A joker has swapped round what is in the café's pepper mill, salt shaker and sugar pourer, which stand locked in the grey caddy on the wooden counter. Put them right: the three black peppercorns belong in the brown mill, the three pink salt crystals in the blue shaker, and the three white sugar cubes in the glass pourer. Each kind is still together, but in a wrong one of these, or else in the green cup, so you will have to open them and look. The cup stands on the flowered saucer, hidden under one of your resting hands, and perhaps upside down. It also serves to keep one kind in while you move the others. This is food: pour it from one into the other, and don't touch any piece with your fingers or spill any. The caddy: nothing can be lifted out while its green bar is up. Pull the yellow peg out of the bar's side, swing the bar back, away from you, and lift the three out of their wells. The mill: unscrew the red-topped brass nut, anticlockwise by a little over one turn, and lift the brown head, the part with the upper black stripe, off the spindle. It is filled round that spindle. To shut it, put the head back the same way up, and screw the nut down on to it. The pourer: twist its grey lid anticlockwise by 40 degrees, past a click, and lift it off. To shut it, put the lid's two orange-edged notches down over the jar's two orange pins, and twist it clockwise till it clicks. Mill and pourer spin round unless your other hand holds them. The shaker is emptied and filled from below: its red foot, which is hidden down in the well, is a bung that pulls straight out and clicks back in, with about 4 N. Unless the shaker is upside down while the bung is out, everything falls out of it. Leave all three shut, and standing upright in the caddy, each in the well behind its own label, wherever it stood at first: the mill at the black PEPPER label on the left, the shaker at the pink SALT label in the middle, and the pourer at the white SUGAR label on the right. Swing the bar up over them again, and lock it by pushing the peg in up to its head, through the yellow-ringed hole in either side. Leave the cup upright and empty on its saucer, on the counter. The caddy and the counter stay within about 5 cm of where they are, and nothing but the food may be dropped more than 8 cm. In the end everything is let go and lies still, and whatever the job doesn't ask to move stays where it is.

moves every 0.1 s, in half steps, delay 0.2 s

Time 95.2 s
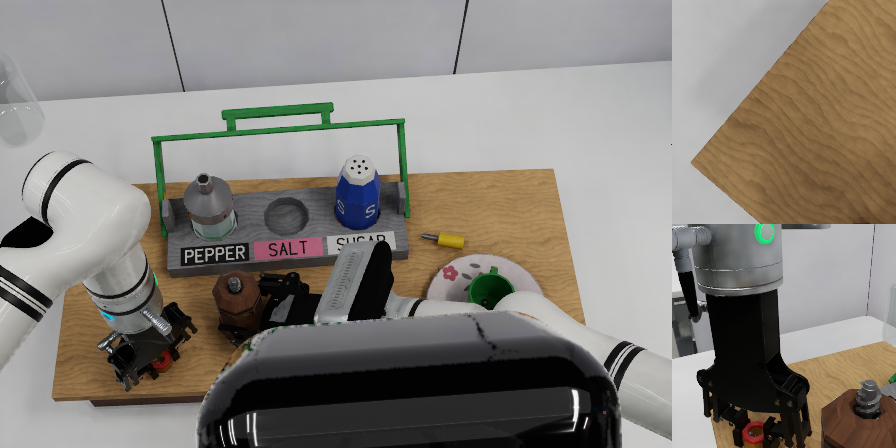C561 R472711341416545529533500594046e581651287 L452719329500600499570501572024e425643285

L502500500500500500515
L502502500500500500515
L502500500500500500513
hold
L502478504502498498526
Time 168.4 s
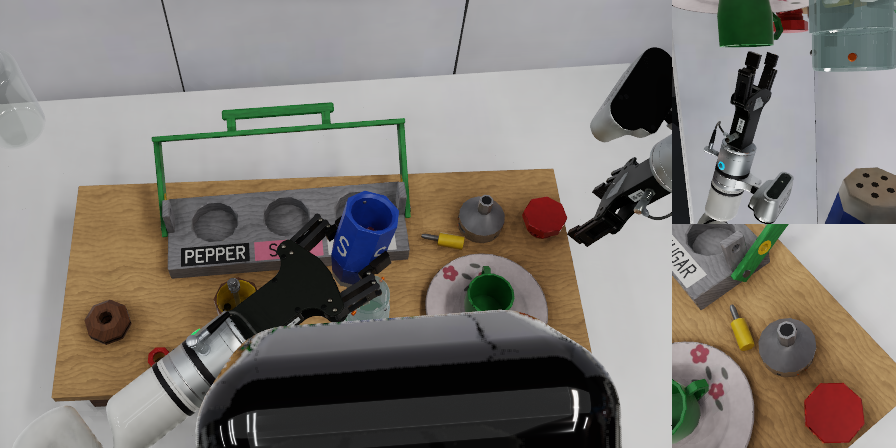C561 R571704367472594520555499584060e611607305 L507674343579481559440500580048e425653262

R494502494
R494500496
R494500496
R494500496
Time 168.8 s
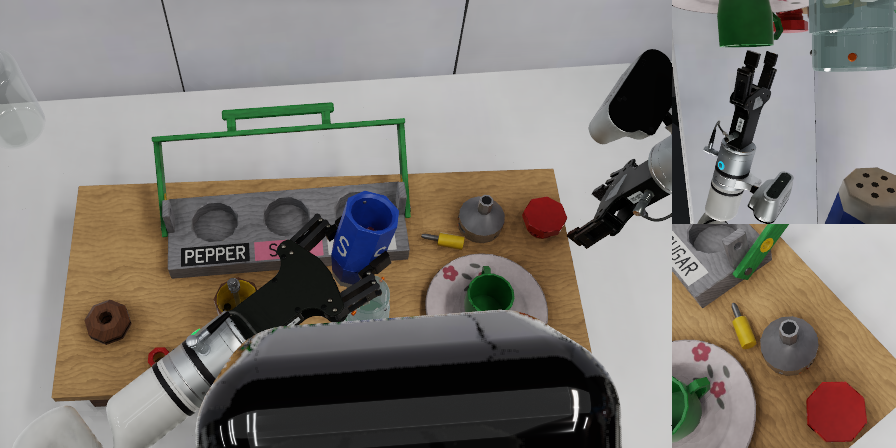C561 R571705367472594519555499584060e611608304 L507674343579481559440500580048e425653262

R494500496
R494498496
R494498498
R496500498
hold
R496500498
R496500498
R496500498
R496498500
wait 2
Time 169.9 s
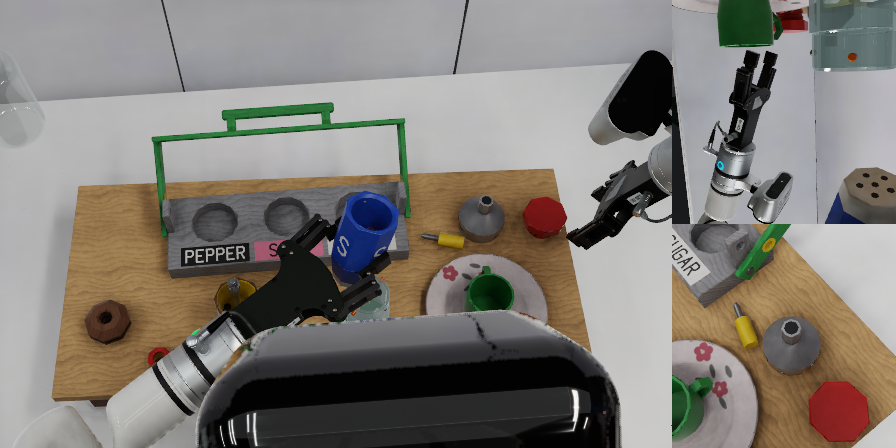C561 R570705367472594519555500584060e611608305 L507674343579481559440500580048e425653262

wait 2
R479510512
R460520525
R452530526
R456536525
R471536516
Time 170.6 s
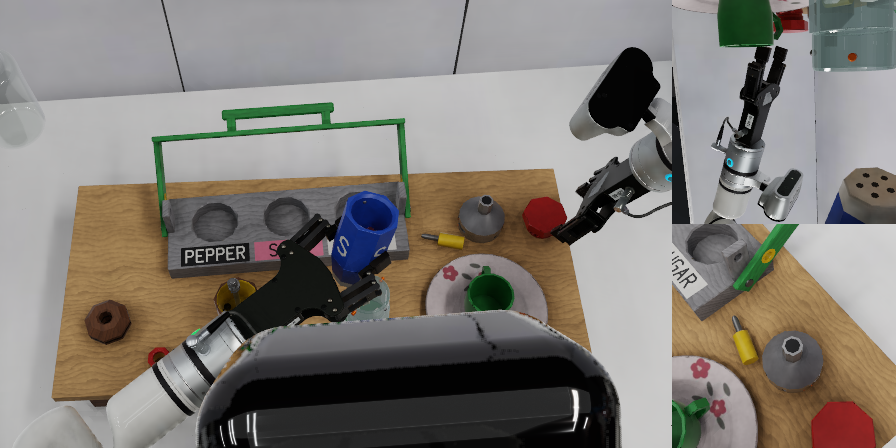C561 R566707370471594519555500584060e607610307 L507674343579481559440500580048e425653262

R481532509
R494520502500500500460
R498508500500502500460
R502502500500500500460
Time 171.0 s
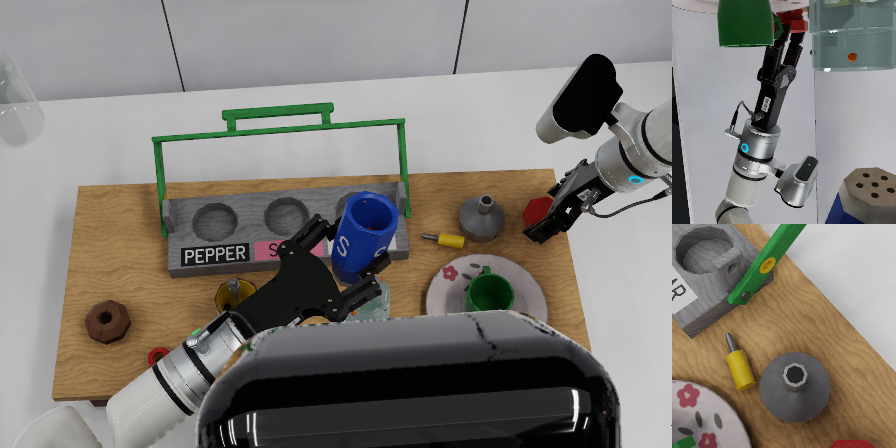C561 R561713373471594519555500584054e600615311 L507674343579481559440500580048e425653262

R502502498500500498460
R502502498500502500460
R502502498500498500460
R504478498
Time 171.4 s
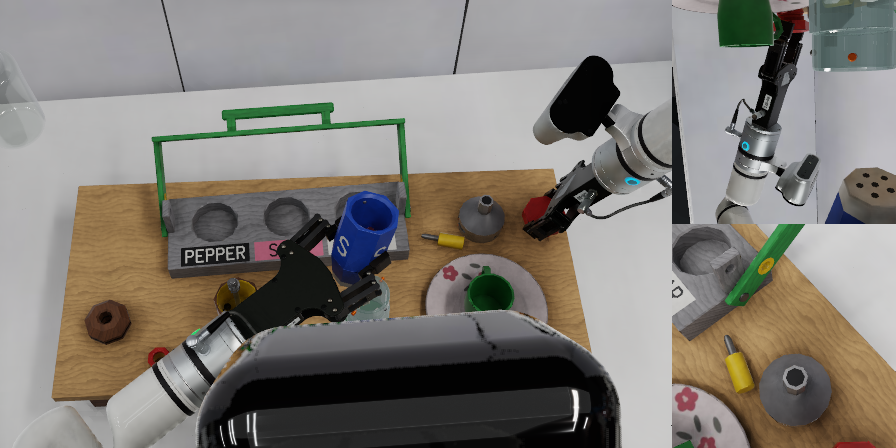C561 R560714373471594519555500583046e600615311 L507674343579481559440500580048e425653262

R504454498
R504462504
R506484506
hold
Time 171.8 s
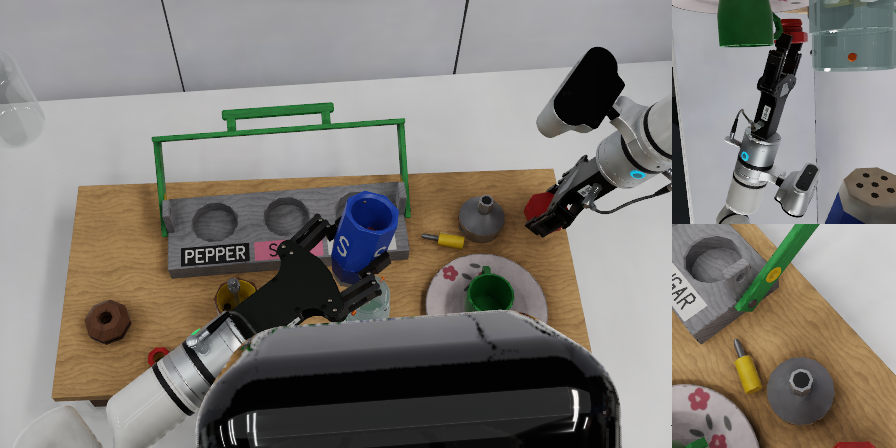C561 R560709372471594518555500584046e602613310 L507674343579481559440500580048e425653262

hold
hold
R485468493498498500490
R469440483498494502490
R452408478498486506490
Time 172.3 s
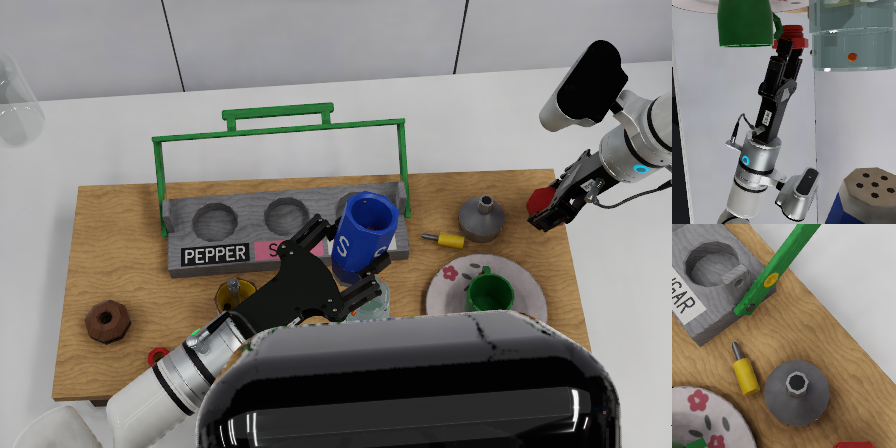C561 R560708373471594519554500584046e602612310 L507674343579481559440500580048e425653262

R450394472495484508490
R444384473495482510490
R444386471495478510490
R440388469495476512490
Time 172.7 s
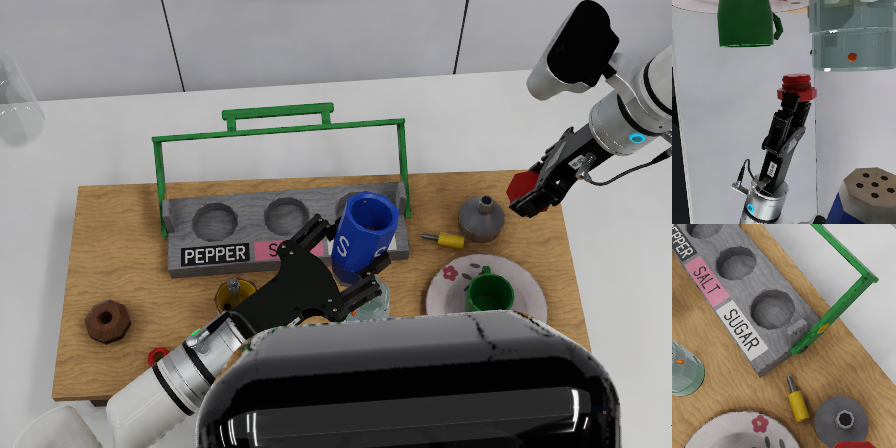C561 R550689367465593512547506588046e604602311 L507674343579481559440500580048e425653262

R434392467495478514490e483474513
R425406462495478514490e477484514
R415420453493476513490
R402438446493478513490
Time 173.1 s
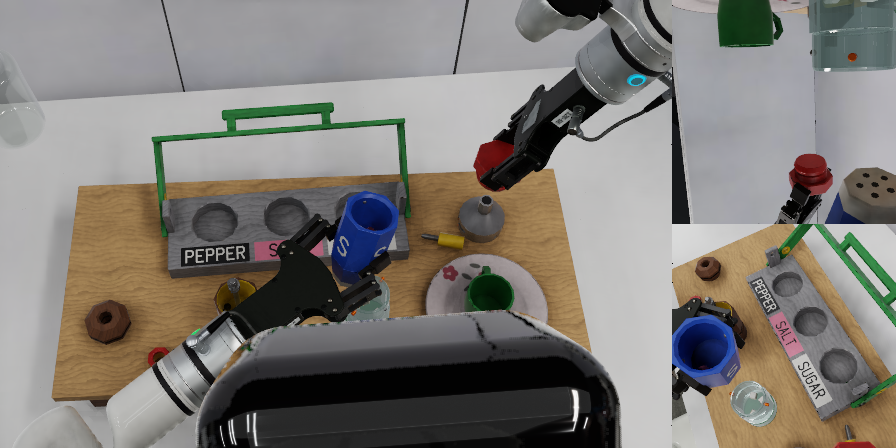C561 R537667360456590502531513594046e601594313 L507674343579481559440500580048e425653262

R392450445497482514490
R408470448497486510490
R423478458500490506490
R452504474500494502490
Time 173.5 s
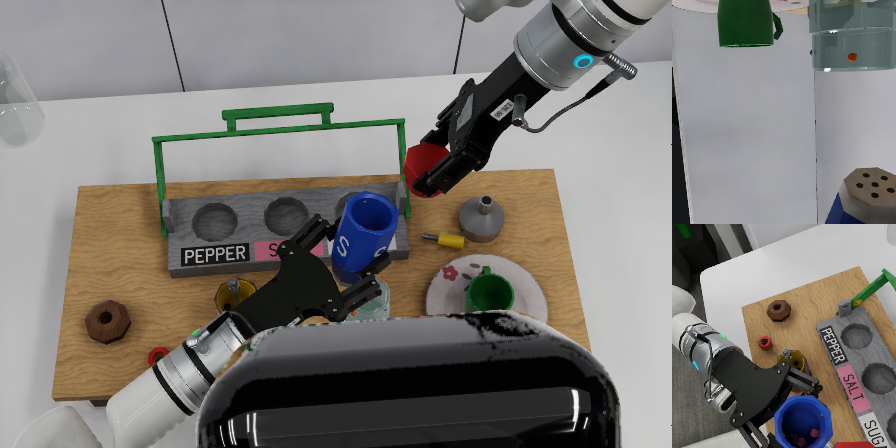C561 R518655350448585492517519597046e595592317 L507674343579481559440500580048e425653262

R471526484
R493526493
R498510496
hold
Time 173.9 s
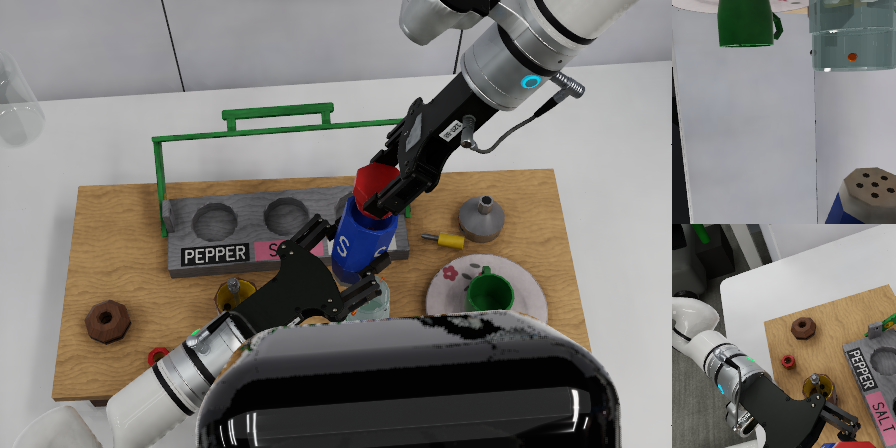C561 R509656345447584490513519597046e592593318 L507674343579481559440500580048e425653262

hold
R498510498
R496520496
R496526494
R496526496
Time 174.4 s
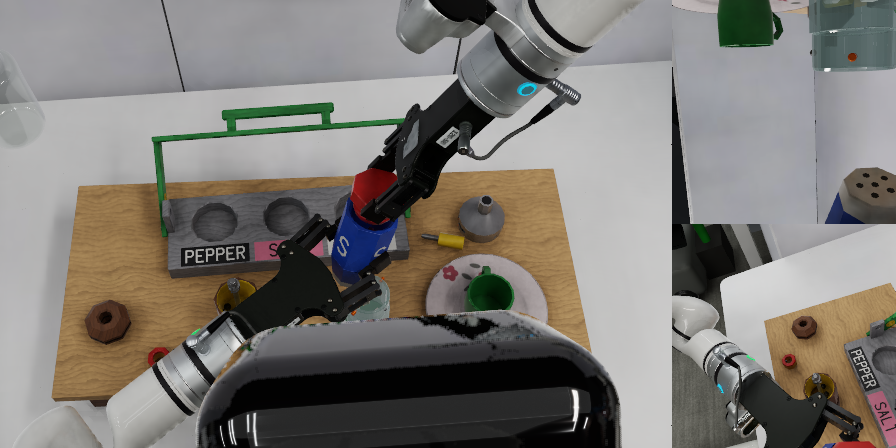C561 R508657345447584490513519597046e592594318 L507674343579481559440500580048e425653262

R494526494
R493528493
R496518494
R498508494 L502494500
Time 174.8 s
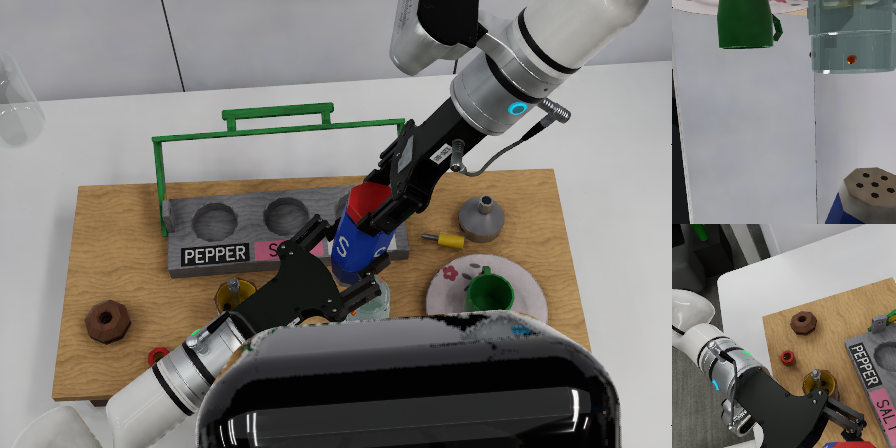C561 R508662344447584491513519597046e592596318 L507675343579481559440500580048e425653262

R498506494 L504490498
R498506494 L504492498
R500504494 L504492498
R500504494 L504490498
R498504494 L504490498
R498504494 L504492498
R498504494 L502490498
R500504494 L502490498
R500504494 L504492498
R498504494 L504492498
R498504494 L504490498
R500506494498500500515 L504490498
R498506494498498500515 L504490498
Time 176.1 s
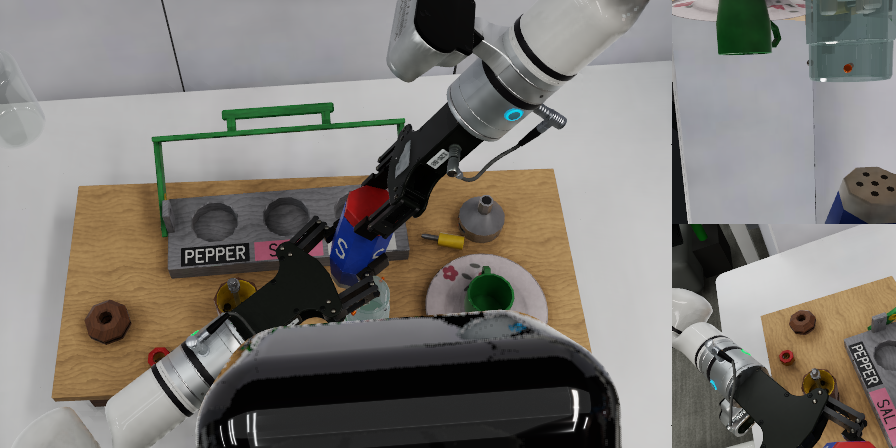C561 R507663344447584491513519597046e592597318 L507675343579482559440500580048e425653261

R498504494498498500513 L502492498
L498504502
R514478501 L498504502
R530456504
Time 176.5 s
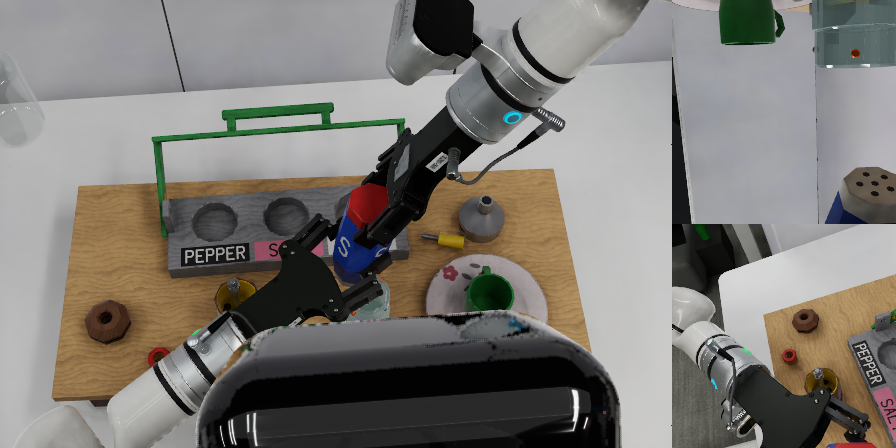C561 R507663344447584490513520597060e592597318 L508674343579480558441500580048e425653262

R541460515502504500500
R545478518502506498500
R566522527503518492473 L488502519520494524490
R581554539505528490473 L477502536539490545490
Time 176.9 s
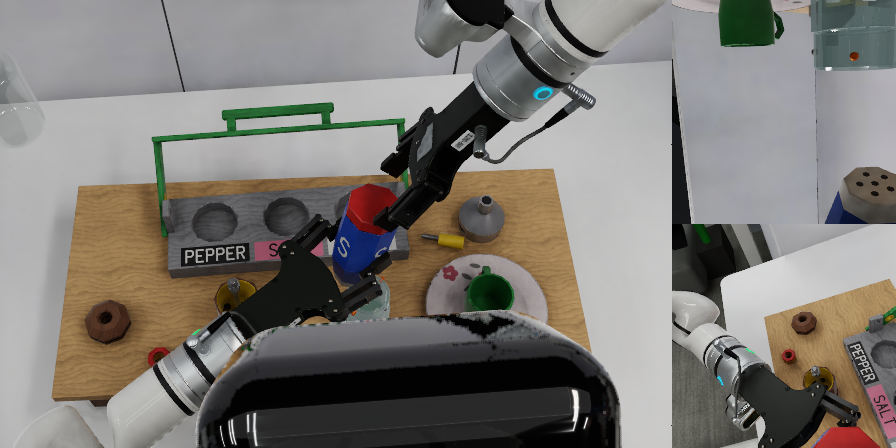C561 R513657345446584490513520597060e596594317 L508674343579481558441500580048e425652262

R597584544507540487482 L466504547555490565490
R597590544509550485500 L466508545564490575490
R591602539511552487500 L468508544570494580490
R581608539513552489500e541544459 L471510538570496580490
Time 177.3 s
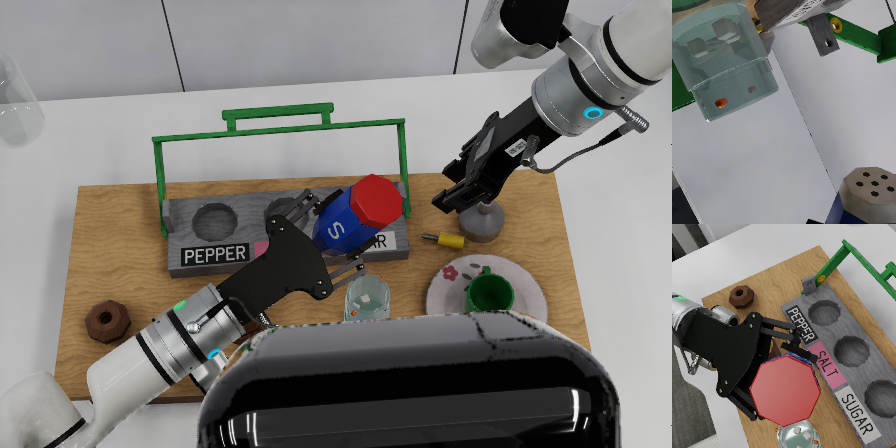C561 R528669353452588506537514592034e605596311 L504674350580490559444455569048e420650263

R574612530513546491500e531560462 L473512536570502580490
R564612525512540495500 L475518534568504580490
R551590518508526499500 L475522532570510578490
R535568513506514498500 L478524530568514578490
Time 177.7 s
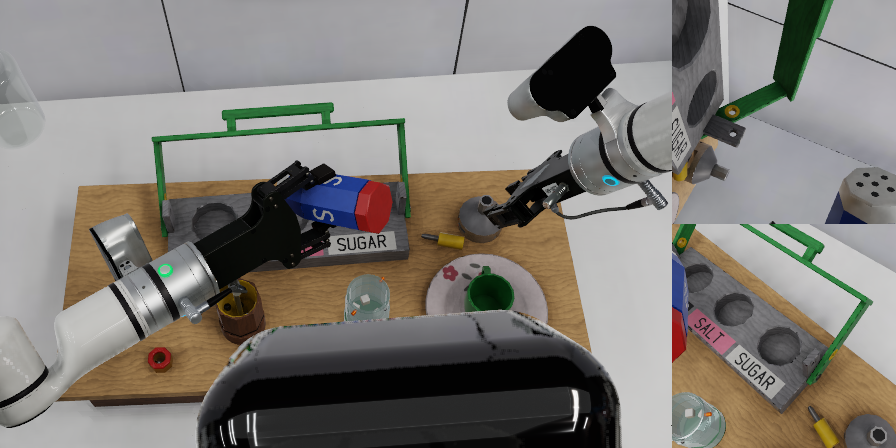C561 R545690361466589529569503572034e613603303 L499676357581506558486406530048e414645266

R517534507504508500500 L478526530568518578490
R504514498 L478526530570520578490
L475530532568524576490
L475532532568530576490
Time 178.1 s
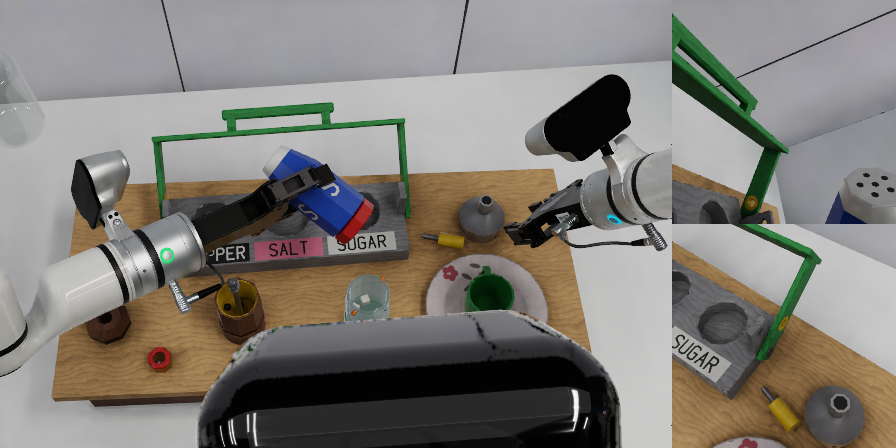C561 R552701364470588536576500565034e614611300 L495681362580523556540411478048e411641271

L475534534566534574490
L475536534565536571490
L477532532552532558490
L482528529541526545490
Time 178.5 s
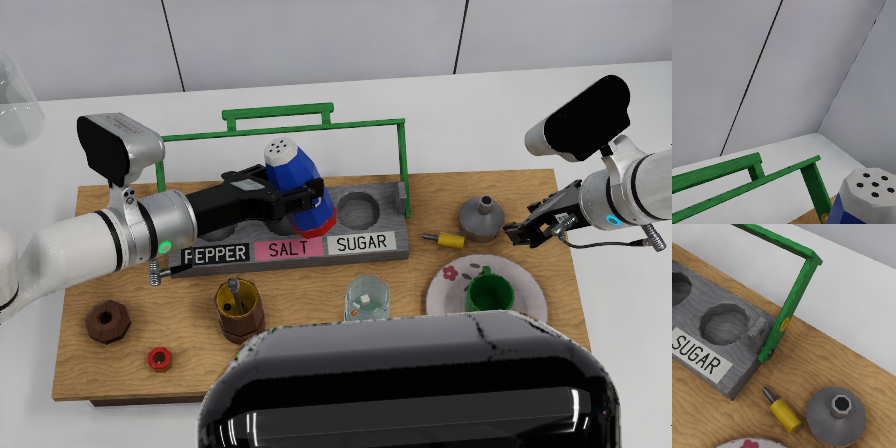C561 R551701363470588536576500565034e614611300 L491688368576538553565465432048e411638277

L490534519522514524490
L495542510506504506490
L500528504
L504504502
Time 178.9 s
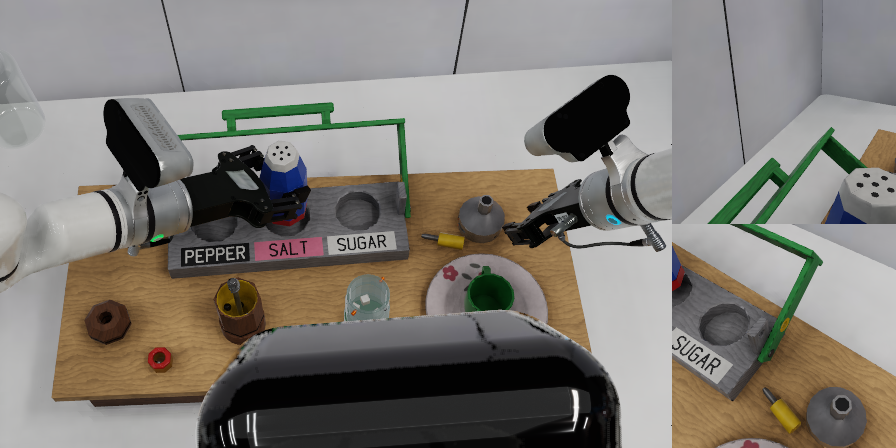C561 R551701364469588536576500565034e614611300 L487695373573545552558500418048e415637282

L500494504
L496498504
L496498504
L496498504
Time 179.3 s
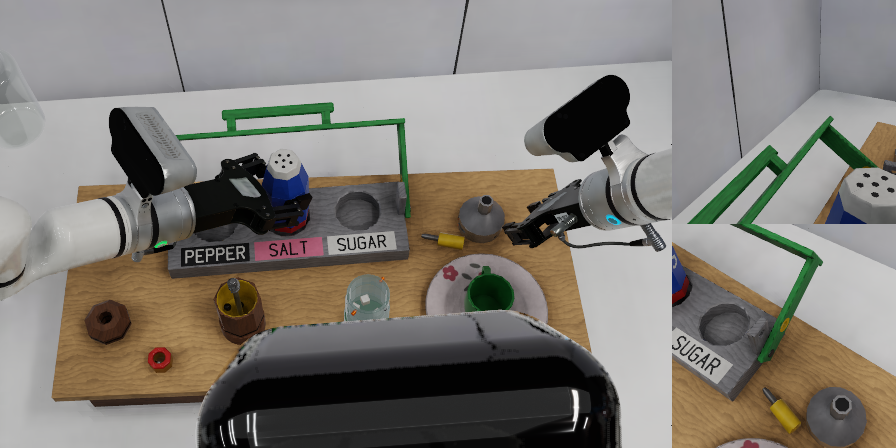C561 R551701364469588536576500565034e613611300 L488697373573545551557499418048e417639283

L496500504
L496500504
L494500504
L496500504
L496500504
L496500504
L494500504
R482506519 L492502503
R465514539 L490502501
R454522544 L492502501
R455530541 L496500502
R466534525 L496500504
R475532514 L496500502
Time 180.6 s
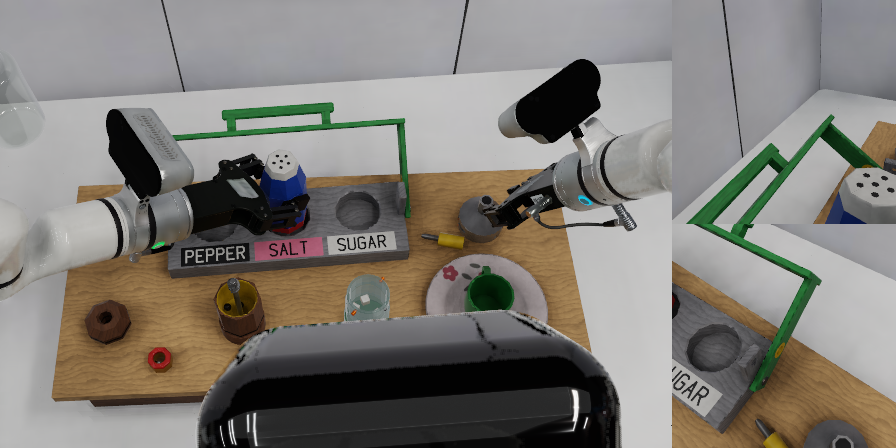C561 R546705372470588537576499565034e608614305 L487698373573545551558500418048e417639283

R488520503498500500466
R494506500498500500466
R496500498500500500479
R500500498500500500486
